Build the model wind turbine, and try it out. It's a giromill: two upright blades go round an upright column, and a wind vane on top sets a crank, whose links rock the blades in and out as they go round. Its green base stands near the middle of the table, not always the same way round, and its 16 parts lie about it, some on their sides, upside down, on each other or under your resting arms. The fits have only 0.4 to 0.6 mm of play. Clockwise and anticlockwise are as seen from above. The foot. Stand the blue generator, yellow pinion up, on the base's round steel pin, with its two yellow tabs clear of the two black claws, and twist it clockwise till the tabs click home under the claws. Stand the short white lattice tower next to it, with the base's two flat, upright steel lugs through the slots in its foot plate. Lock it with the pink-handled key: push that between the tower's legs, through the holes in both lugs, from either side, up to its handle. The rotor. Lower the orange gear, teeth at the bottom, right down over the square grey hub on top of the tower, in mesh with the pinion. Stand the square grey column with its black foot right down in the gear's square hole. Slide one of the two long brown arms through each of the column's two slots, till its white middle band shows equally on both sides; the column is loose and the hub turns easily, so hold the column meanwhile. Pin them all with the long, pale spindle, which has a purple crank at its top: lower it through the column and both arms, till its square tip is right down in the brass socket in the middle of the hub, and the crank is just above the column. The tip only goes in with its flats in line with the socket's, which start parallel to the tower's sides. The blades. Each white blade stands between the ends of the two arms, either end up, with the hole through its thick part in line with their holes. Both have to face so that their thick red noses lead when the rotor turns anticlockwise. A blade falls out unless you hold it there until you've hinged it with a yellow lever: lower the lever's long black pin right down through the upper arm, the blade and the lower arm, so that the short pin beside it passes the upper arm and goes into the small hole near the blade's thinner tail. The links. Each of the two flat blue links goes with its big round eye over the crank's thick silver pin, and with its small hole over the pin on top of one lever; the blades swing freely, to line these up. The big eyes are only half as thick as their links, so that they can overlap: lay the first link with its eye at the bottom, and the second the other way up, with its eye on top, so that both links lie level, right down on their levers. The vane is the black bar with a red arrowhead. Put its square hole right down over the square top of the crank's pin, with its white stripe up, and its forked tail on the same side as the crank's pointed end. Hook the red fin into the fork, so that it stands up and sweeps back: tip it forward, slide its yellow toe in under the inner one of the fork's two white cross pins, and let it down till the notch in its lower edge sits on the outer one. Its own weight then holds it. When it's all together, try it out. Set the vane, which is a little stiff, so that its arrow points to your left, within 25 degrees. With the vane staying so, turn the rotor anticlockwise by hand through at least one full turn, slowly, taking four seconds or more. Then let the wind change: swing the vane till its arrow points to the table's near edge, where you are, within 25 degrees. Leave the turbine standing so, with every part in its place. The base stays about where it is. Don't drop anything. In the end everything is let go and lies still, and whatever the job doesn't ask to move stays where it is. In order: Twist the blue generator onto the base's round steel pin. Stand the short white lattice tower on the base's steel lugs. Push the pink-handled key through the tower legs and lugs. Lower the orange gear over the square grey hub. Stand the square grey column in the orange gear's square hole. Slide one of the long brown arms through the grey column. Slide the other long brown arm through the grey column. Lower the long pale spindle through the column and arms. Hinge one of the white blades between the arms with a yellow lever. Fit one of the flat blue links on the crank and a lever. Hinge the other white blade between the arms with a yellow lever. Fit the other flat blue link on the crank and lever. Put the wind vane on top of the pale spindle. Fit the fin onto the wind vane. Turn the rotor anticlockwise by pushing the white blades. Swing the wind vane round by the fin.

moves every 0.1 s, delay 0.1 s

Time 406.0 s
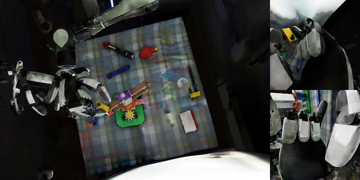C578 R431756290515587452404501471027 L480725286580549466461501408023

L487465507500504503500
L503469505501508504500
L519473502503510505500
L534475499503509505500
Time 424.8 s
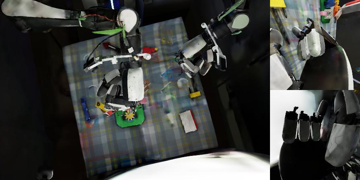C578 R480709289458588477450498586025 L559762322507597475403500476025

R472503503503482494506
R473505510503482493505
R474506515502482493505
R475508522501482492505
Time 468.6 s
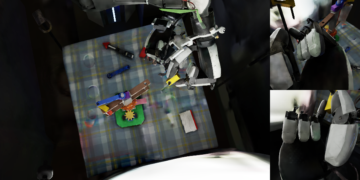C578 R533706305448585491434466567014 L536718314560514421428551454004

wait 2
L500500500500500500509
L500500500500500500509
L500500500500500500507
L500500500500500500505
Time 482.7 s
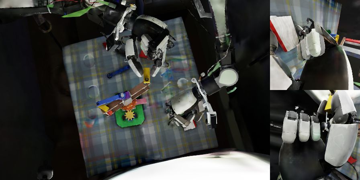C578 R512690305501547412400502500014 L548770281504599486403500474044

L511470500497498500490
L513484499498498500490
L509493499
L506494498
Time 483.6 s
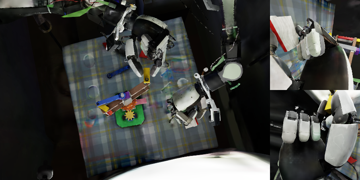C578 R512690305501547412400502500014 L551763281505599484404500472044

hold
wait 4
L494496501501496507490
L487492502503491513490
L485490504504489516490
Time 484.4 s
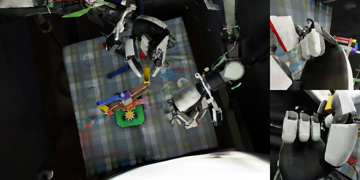C578 R512690305501547412400502500014 L550761281499599485405494468044

L484491506504490516490
L486493507506490516490
L488493508507490516490
L489493508507490515490
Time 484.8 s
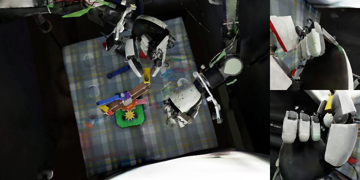C578 R512690305501547412400502500014 L544756282475596490416474452044

L489493509507490515490
L489493509508490515490
L489494510509490516490
L490494510509491515490
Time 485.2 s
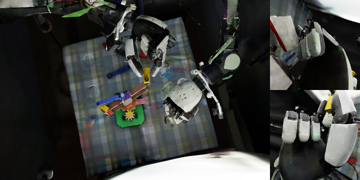C578 R512690305501547412400502500014 L539752285456590495431462438044

L490495511509491515490
L490494511510491514490
L490495513511491515490
L491495513510492514490
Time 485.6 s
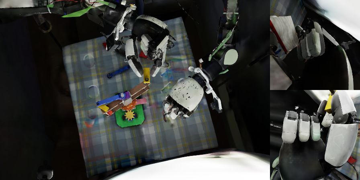C578 R512690305501547412400502500014 L536750289440580499446459427044

L491496513511492514490
L491496513512492514490
L491496514512492514490
L491497514512492514490
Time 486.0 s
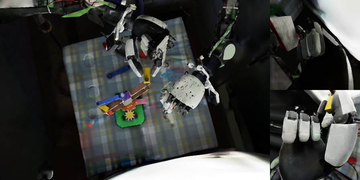C578 R512690305501547412400502500014 L531746294424564502465462414044

L491497515513492514490
L491497515513493514490
L491497515513493514490
L491497516513493513490
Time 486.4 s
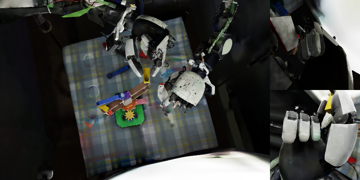C578 R512690305501547412400502500014 L528745298413549503480470407044

L491498517513493513490
L491498516513494512490
L492498514512495511490
L494499511509496508490
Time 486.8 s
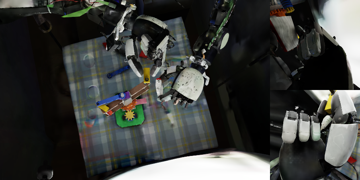C578 R512690305501547412400502500014 L525743303406533502493484402044

L497501507505498504490
L497501506505498504490
L496500507506498505490
L495500509506498505490
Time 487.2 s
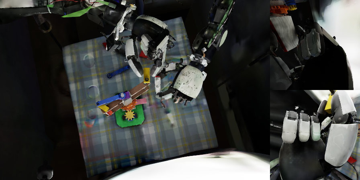C578 R512690305501547412400502500014 L524742306403524500498493400044

L496501509506498505490
L496501508506498505490
L498501505504499503490
L499502503
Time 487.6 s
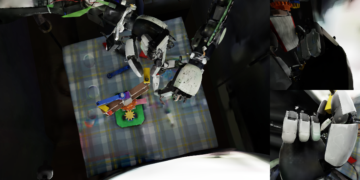C578 R512690305501547412400502500014 L522741308402518499501499400044

L499503502
L499502502
L499502502
L499502502
L499502501
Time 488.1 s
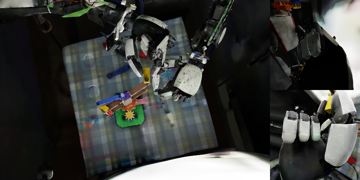C578 R512690305501547412400502500014 L522742308402518499501500400044

hold
hold
R500501503 L497501499500499499490
R500502506 L495501497499498499490
R500502505 L495499498
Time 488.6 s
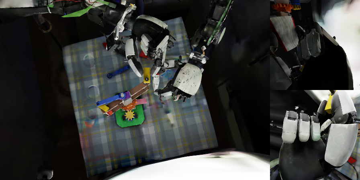C578 R512691306501547412400502500014 L523743308402520497502499400044

R500502504 L495499498500498502490
R500502504 L496499498
R500502505 L494499498500498501490
R500503506 L493500497499498500490
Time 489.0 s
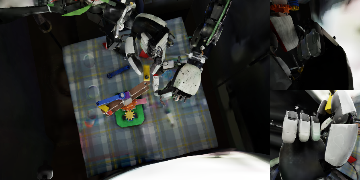C578 R512691307501547412400502500014 L522743307402521494505498400044

R500502504 L493499498
R500501502 L495498499
L497498499
L498498499
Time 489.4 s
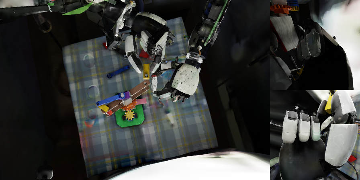C578 R512692308501547412400502500014 L521743307402520493506499400044

L498498499
L498498499
L498498499
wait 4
L499500500
L498499499
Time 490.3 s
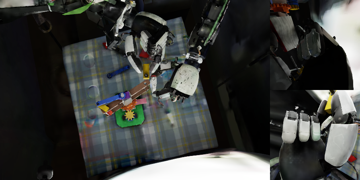C578 R512692308501547412400502500014 L520743307402520493506498400044

L497499499
L498500499
L497501499
L496501498
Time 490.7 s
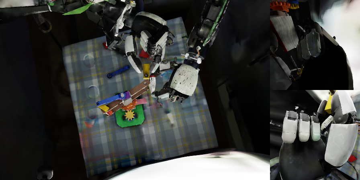C578 R512692308501547412400502500014 L519743306402520493506498400044

L495500497
L494500496
L494500496
L493501496
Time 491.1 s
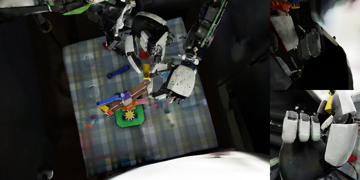C578 R512692308501547412400502500014 L516742305402519494506498400044

L497501497
hold
hold
hold
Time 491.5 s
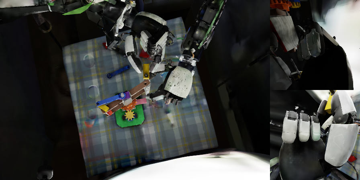C578 R512692308501547412400502500014 L516742304402519494506498400044

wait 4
L499500499
L497500497
L496500496
L495500497
L496500498
